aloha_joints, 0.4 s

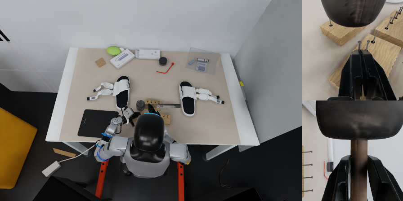R joints -12 -19 48 -29 -82 23 11, 281 25 131, 84 53 10, -9 -5 99, 20. L joints 5 35 -2 -27 -23 25 -37, 258 89 52, 60 -73 -32, -77 -64 1, 1. Camera -175 -16 1037, 48 3 -88, 10 -99 2
[0.081, 0.607, -0.028, -0.478, -0.396, 0.438, -0.643, 0.01, -0.209, -0.337, 0.834, -0.510, -1.425, 0.403, 0.185, 0.24]

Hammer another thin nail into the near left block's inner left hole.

[0.084, 0.598, -0.042, -0.443, -0.377, 0.404, -0.648, 0.00, -0.210, -0.342, 0.830, -0.516, -1.415, 0.404, 0.213, 0.00]
